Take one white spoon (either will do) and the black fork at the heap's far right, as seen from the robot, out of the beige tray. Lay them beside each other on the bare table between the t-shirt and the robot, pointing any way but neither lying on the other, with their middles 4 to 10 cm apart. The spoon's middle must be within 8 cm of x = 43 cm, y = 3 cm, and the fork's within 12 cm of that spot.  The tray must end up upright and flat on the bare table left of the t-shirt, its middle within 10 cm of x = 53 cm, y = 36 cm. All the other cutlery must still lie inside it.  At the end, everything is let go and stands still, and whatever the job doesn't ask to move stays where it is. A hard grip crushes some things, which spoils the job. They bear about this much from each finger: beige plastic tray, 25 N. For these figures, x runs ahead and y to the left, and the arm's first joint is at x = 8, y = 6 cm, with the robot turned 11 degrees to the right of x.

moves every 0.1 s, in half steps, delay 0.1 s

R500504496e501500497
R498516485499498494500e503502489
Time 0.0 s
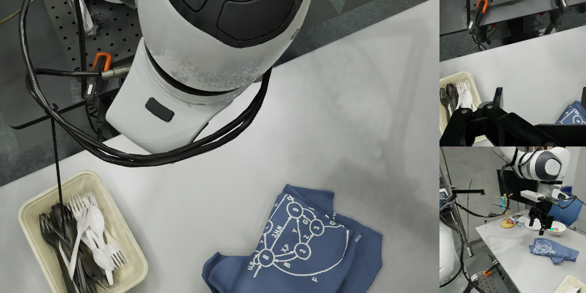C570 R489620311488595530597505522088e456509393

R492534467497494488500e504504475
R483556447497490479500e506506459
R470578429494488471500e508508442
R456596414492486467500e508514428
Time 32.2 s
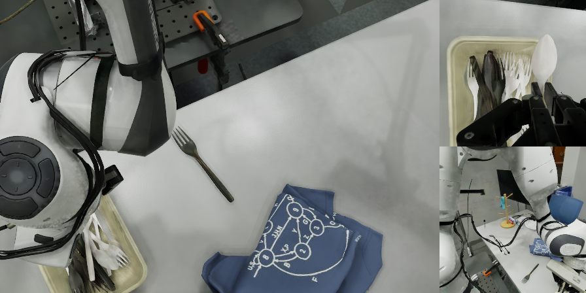C570 R447678291489598517583500555012e464524355

R573504529491492493490
R577504532492492491490
R578504530491490489490
R588506532487488487490
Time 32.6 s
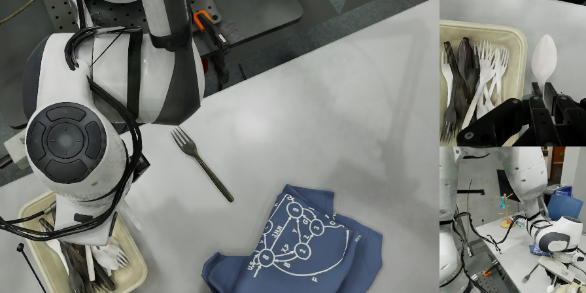C570 R457679295490599511579501561012e466522358

R570504528491492489490
R572506532491490489490
R574506535490488487490
R580508537490486487490
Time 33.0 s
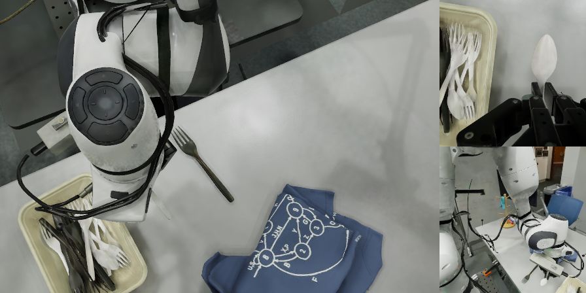C570 R468681299494600505575501566012e468521361

R583514546491488489490
R582516552495492491490
R581520555496494493490
R558514540
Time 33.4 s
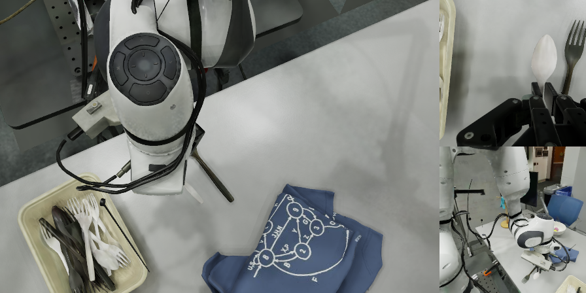C570 R480683306498600501571501571012e470521362

R556520544
R556526548
R564532557
R552530546
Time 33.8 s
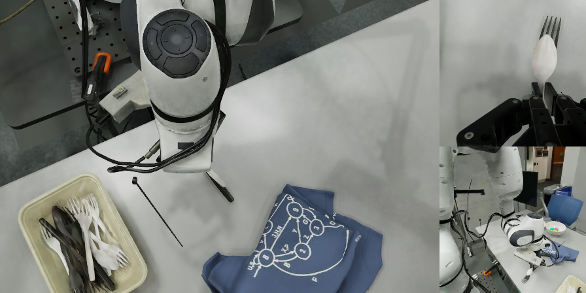C570 R489684313500600499569501573012e473521363

R550538545503506501490
R544544539503506501490
R543546537503506501490
R538544533500506500490
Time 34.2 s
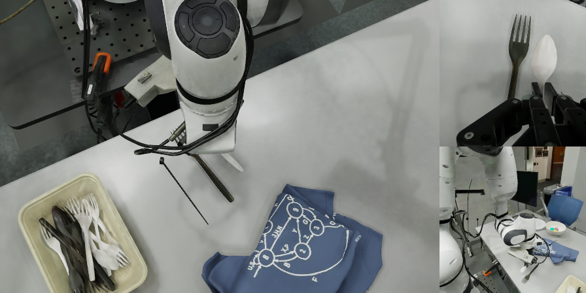C570 R496687320500600500568500573012e478522364

R529546525500506500490
R519546517500506500490
R512546509503508501490
R509544504503508501490
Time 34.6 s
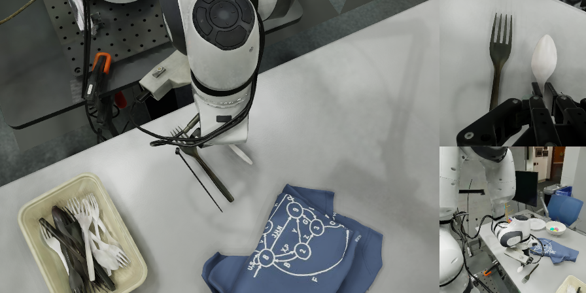C570 R500692324500600499568501573012e481525361

R512540500503508501490
R515540498502506499490
R515538498502506499490
R515538498502508499490
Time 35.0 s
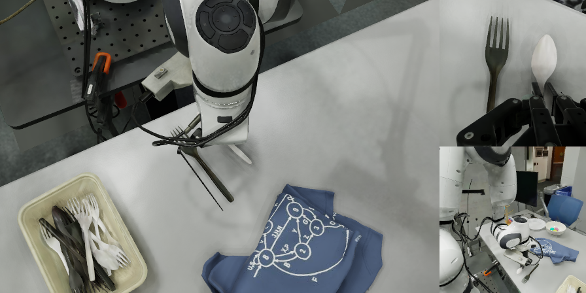C570 R500695325499600499568501573012e484528359

R512534497502508499490
R511528496503508498490
R510524494503508498490
R510520494503508498490
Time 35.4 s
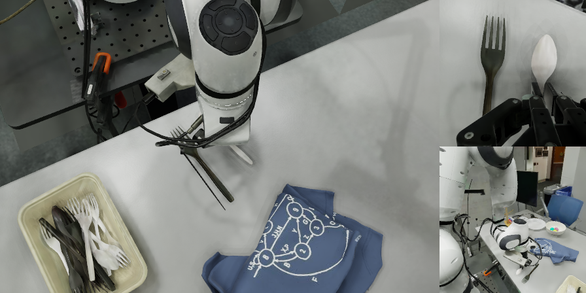C570 R500697326499600499568501573012e485530357

R508518493502508499490
R509518495502508499490
R507518496502506499490
R507518496503506498490
R507518496503506498490
R507518496503506498490
R507518496502506499490
R507518496502506499490
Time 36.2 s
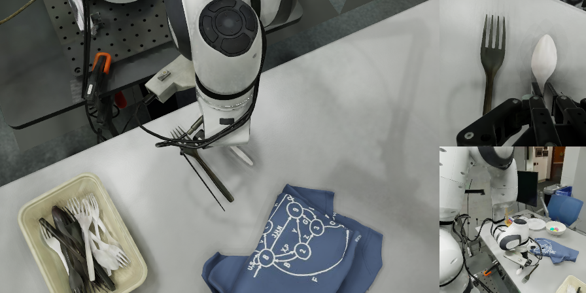C570 R501697325499600499569501573012e485530357

R507516496502506499490
R507514496
R507512496
R505512497
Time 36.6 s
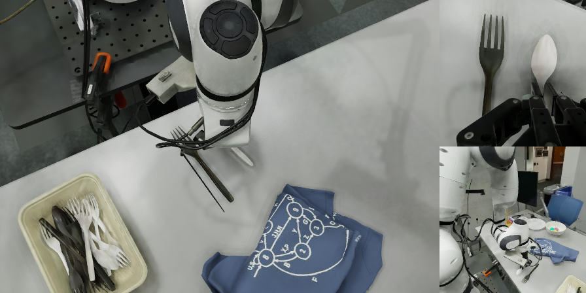C570 R501698325499600499569501572012e485530356

R505512497
R505512497
R503510498
R503508498
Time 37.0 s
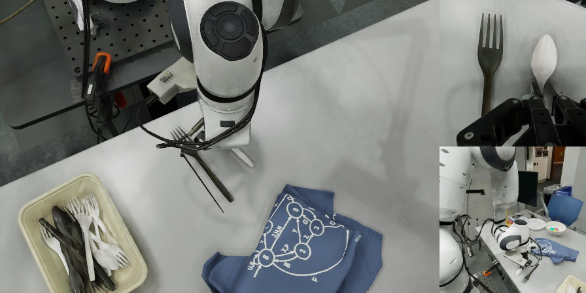C570 R501698325500600499570501572012e485531356

R503508498
R502506496
R502506496
R502506496
R502508499
R502508499
R502506499
R502506499
R502504499
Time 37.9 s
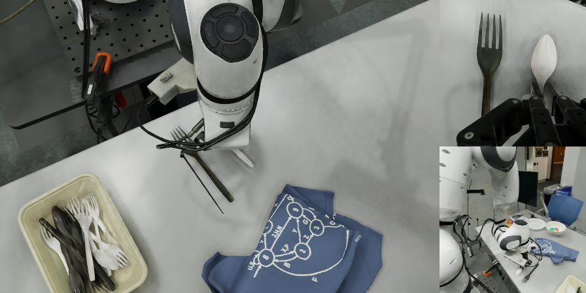C570 R501699325500600500570500571012e485531355

R502504499
R502504499
R502504499
R502504499
R502504499
R501504497
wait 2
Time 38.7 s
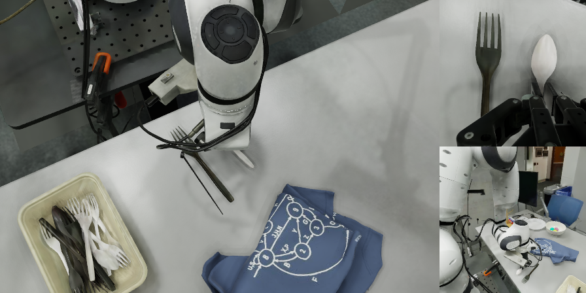C570 R501699325500600500571500571012e485532355

hold
hold
hold
R500500500500498500521
R500500500500498500521
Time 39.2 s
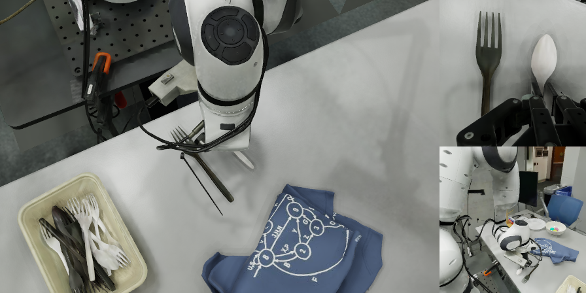C570 R502699325500600500571500570012e485532355

R500500500500498500520
R498500501500498500511
hold
hold
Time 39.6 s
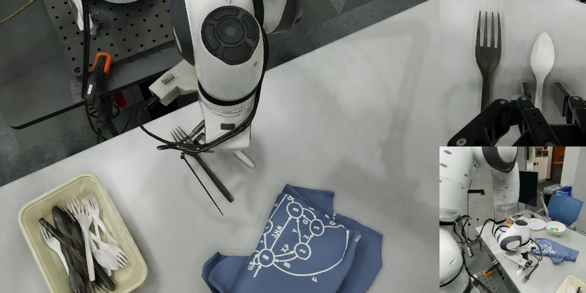C570 R502699325500600500571500571032e485532355

hold
hold
hold
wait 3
R489460493
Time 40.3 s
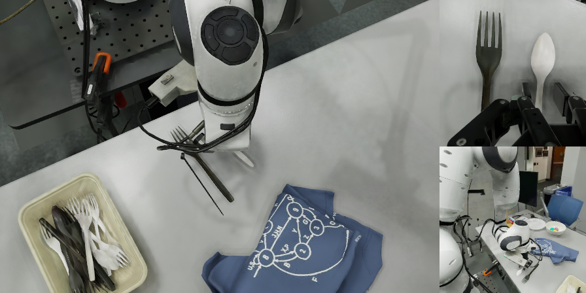C570 R501699325500600500570500571032e485532355

R479420484
R457412470504504495500
R438414462509506492500
R433428465511506491500
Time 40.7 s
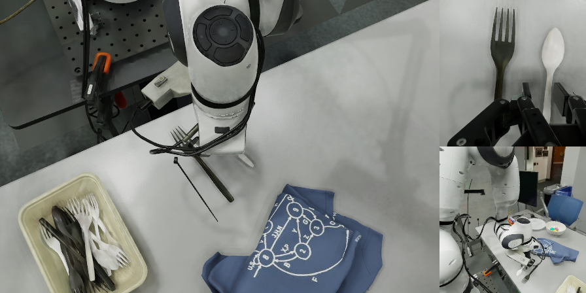C570 R499694321501600499571500571032e481528357

R423446464513506490500
R424458466513506490500
R429466463513506487500
R432468456513506487500
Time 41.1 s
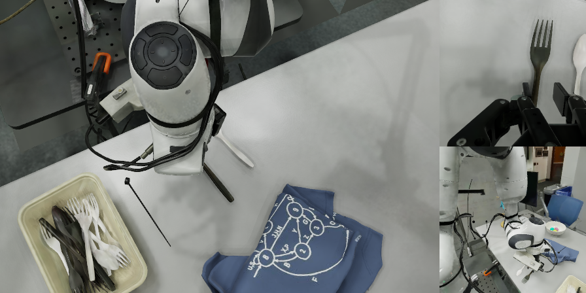C570 R486688313505600504573494568032e469523358

R434468451512506486500
R436468450512506486500
R437468449512506486500
R439468448512506486500
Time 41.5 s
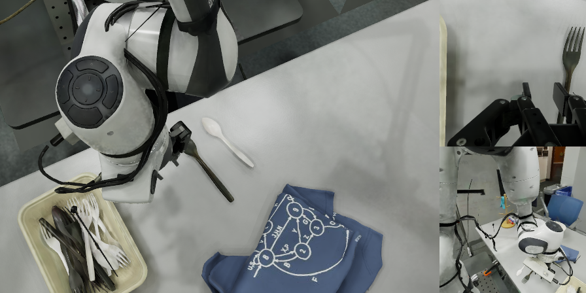C570 R474686306511599508575486565032e460523356

R436468447513506487500
R434470446513506487500
R431474446513506487500
R428478445513506487500
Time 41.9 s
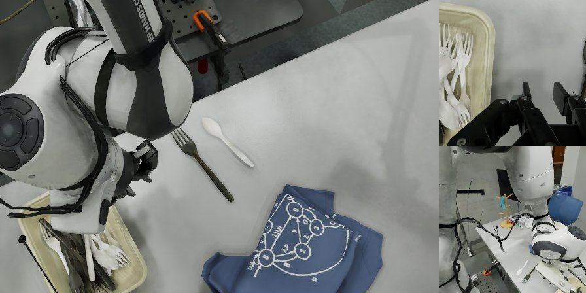C570 R463682297517598512576479562032e453523355

R428486445515506486500
R425492444515506486500
R425496444516506488500
R425500444516504488500
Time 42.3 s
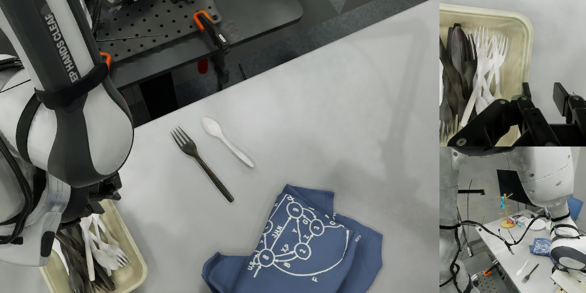C570 R452678289524596515576471558032e448525353

R423504443514504489500
R423508443514504489500
R419512445514504489500
R420516447514504489500
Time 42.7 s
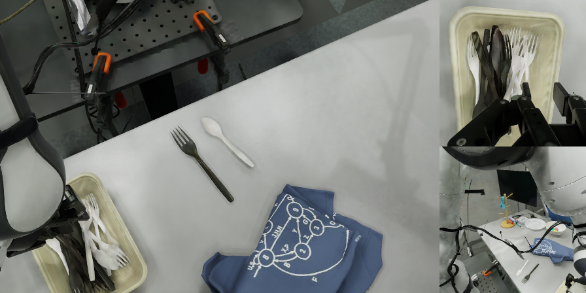C570 R440678281531593518577464554032e442530348

R422518451514504489500
R443516462513502490500
R452514466512500493500
R459512471510500494500
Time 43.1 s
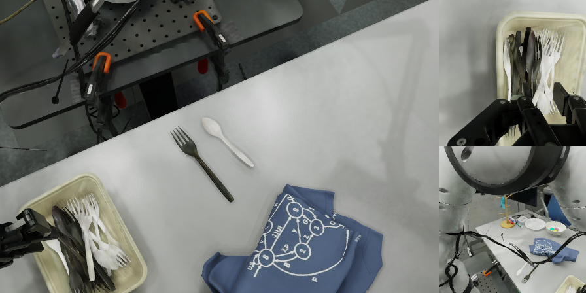C570 R429680275536591521576458550032e436537342

R466508474510500494500
R468506477510500497500
R471504482510500497500
R476502486510500497500
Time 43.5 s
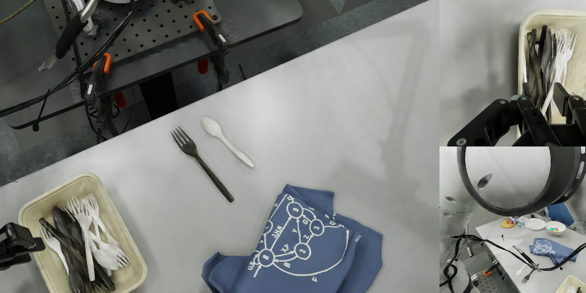C570 R424682271539589522575455549032e432542339

R478502490510500497500
R479502492508498498500
R481502491509498499500
R482500492509498499500
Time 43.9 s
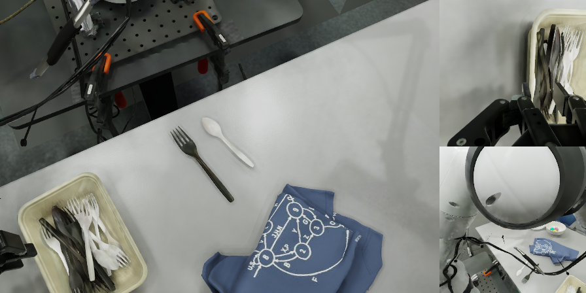C570 R421683269541588522575454548032e430545337

R485498495509498499500
R490498499507498500500
R492496502507498500500
R496496505507498500500
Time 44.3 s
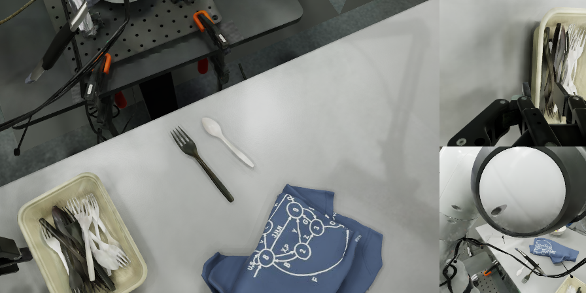C570 R420683268542588523574453547032e429547336

R496494505507498500500
R498494504507498500500
R499494505507498500500
R499496505507498500500
R497496506507498500500
R497496506507498500500
R498494504507498500500
R498494504507498500500
R498494504507498500500
R499494505508498502500
R497496506508498502500
R496496505506498503500
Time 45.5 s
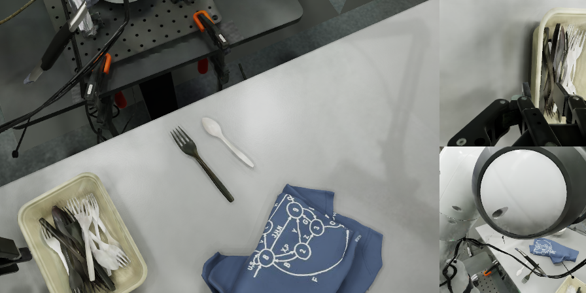C570 R420683268542588523574452547032e429547336

R496498505506498503500
R496498505506498503500
R496498505506498503500
R506512503506500503500
R515524503505500504500
R525536499505500504500
R532544495
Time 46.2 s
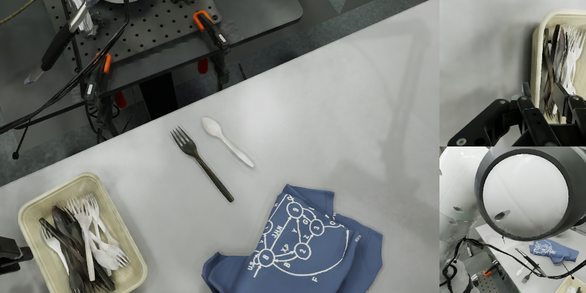C570 R420684268543587524573451547032e429548335

R533546490
R532542488
R527534487
R518522487
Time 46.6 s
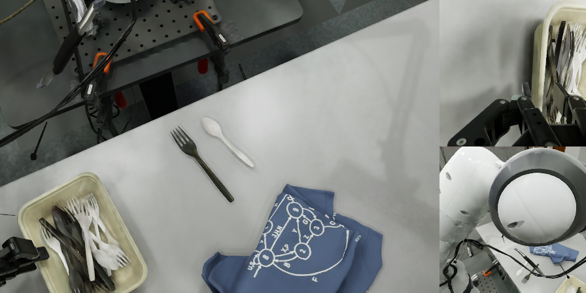C570 R424691269542587526573451548032e430551333

R515518486
R515514486502504503500
R515516486502504503500
R517518485502504503500
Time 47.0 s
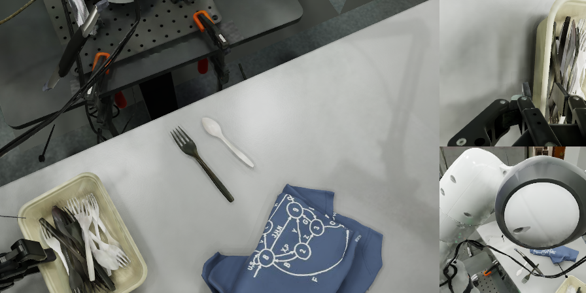C570 R426693268542587526572450548032e430553332

R518520487500504504500
R516518488501504506500
R513514490501504506500
R510508489503506505500
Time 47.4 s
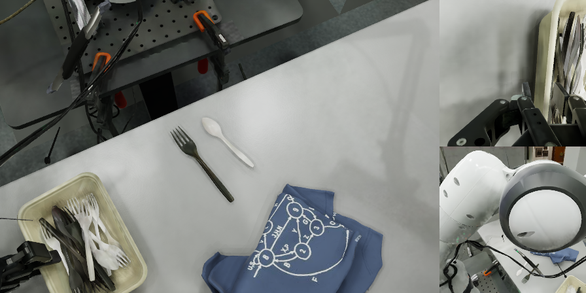C570 R428695268542587526572450548032e430554331

R507504489502506503500
R506502490502506503500
R506502490503506505500
R505502492503506505500
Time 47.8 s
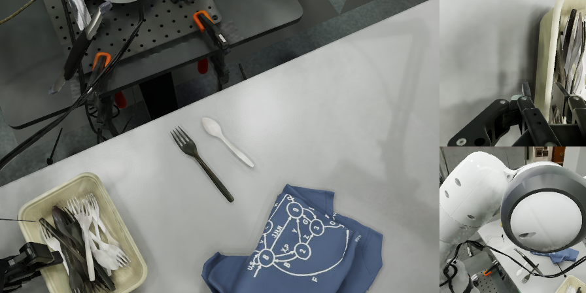C570 R428696268543587526572450548032e431555331

R505502492503506505500
R505502492503506505500
R505502492503506505500
R505502492503506505500
R506502494502504503500
R504504495
R501504497
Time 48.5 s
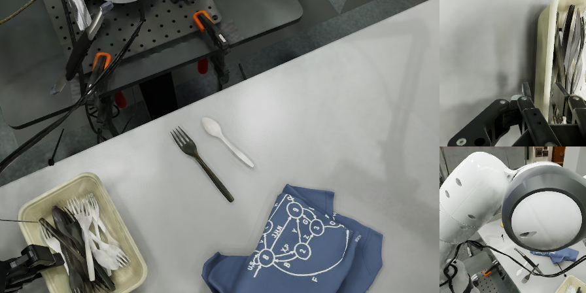C570 R429696267542587526574451546032e431555331

R497504499
R496502500
R496502500
R496500500
R496500500
R496500500
R496502500
R496502500
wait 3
R497500499499500503478
R500500500501500502478
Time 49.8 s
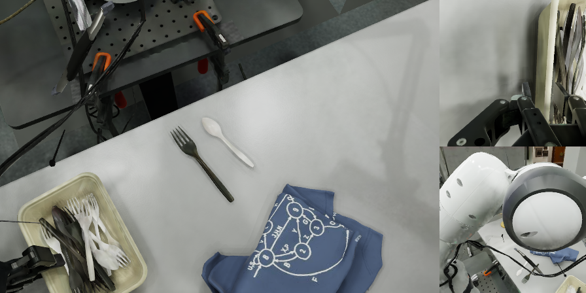C570 R429696267542587526574451546031e431555331

R500500500501500502482
R501500502500500500491
hold
hold
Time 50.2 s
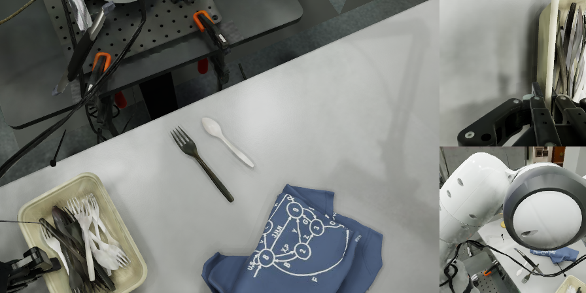C570 R429696266541587526574451546010e432555331

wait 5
R502500503503500494500
R504500507507500489500
R506500510510498482500
R508498509513498478500
R507498508514498476500
R507498508513498474500
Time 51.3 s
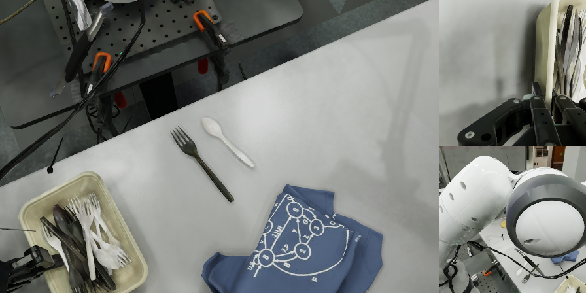C570 R430697268546584529572446543010e430558330

R509498507512498472500
R510498506512498472500
R512496505507498477500
R512496505503498482500
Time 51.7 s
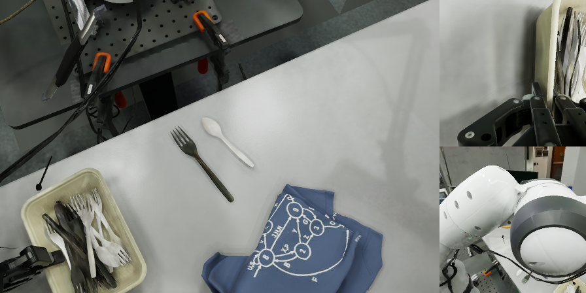C570 R430697270553577534567437538010e427563329

R513492506502496487500
R514488508500496488500
R519470512501496490500
R524454516499496491500
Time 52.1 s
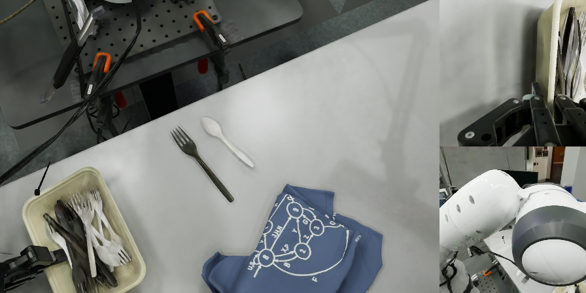C570 R431697270555575535565434537010e426564328

R528440520499498491500
R531426526499498491500
R532416530500498493500
R532412535500498493500
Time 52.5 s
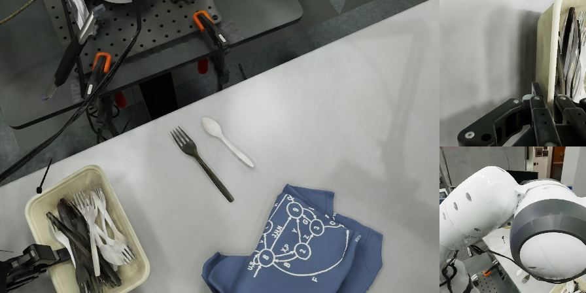C570 R433694271556575535564434538010e427562329

R526428533501498495500
R522444529
R518460527
R516470523
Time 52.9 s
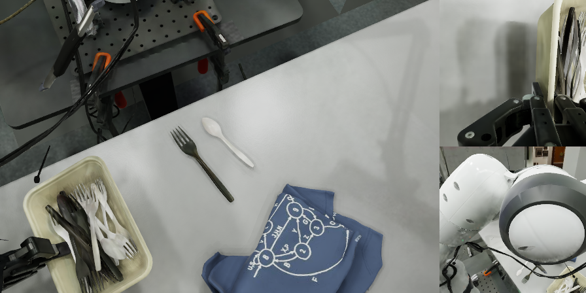C570 R435687272557574535564433538010e428556331

R514474520
R512476516
R513474513
R513474513
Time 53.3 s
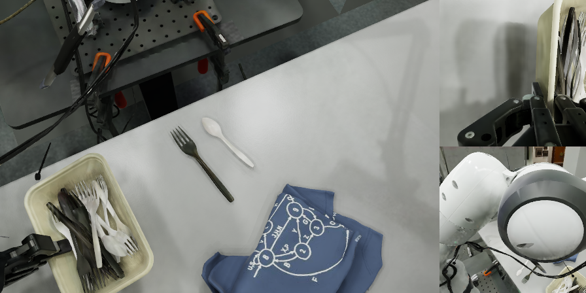C570 R436687273557574535564433538010e428555332

R513474513
R513474513
R513474513
R513474513
R510476513
R506480510
R501486506
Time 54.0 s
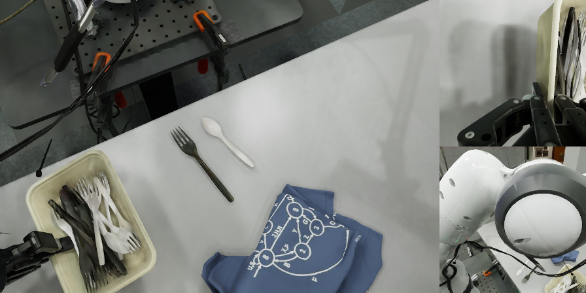C570 R437685274558574536563432538010e428554333

R499494503
hold
R497504499
R497506499
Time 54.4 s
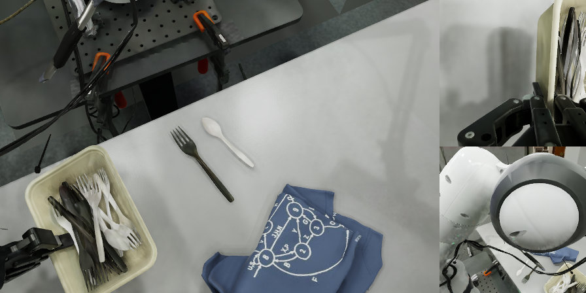C570 R438683275558573536563432538010e429552333

R497506499
R496506498
R496506498
R496504498
R498504497
R498504497
R510504506
R523504515
R544504532498498501500
R562502542
R572502551495498503500
R577500557494498506500
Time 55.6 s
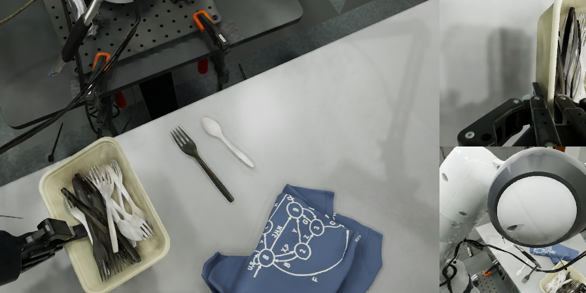C570 R444684280559572537561430537010e430549334

R577498559494498506500
R577498559493498509500
R575498560493498509500
R572498560492498507500
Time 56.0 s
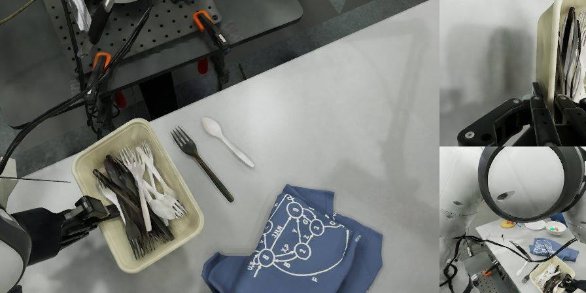C570 R457684288558572538561430538010e435543337

R572498560492498507500
R571498558492498507500
R570498556492500507500
R573498552492500507500
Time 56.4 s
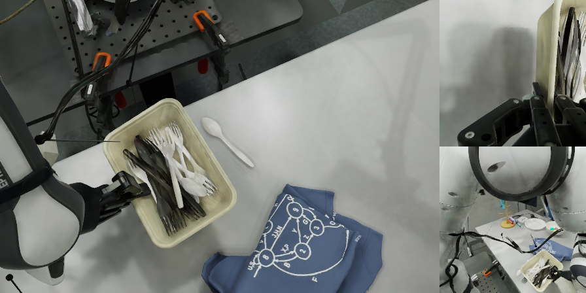C570 R469684297558573538561431539010e440537341

R572498551492498507500
R570498547493498509500
R570498544493498509500
R574500542493498509500
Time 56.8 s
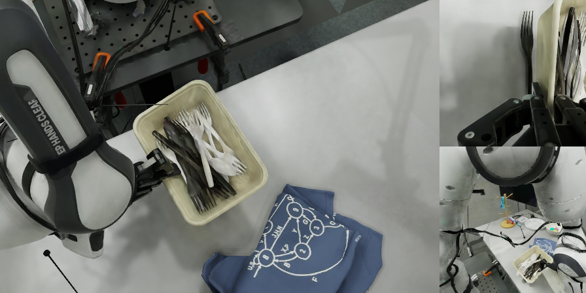C570 R481684306557573538562432540010e444533343

R569500538492500507500
R572500536493500509500
R573500534493500509500
R574500531495500508500
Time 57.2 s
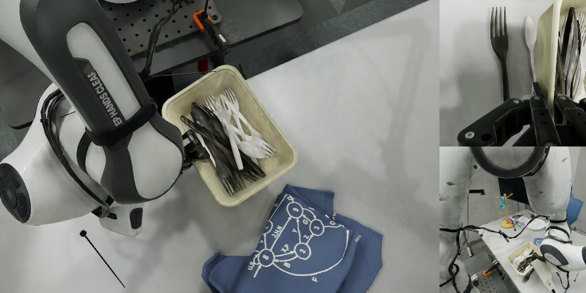C570 R493684313556574538562433541010e449531345

R577502529495500508500
R581502527495502508500
R584502525495502508500
R560502516496504509500
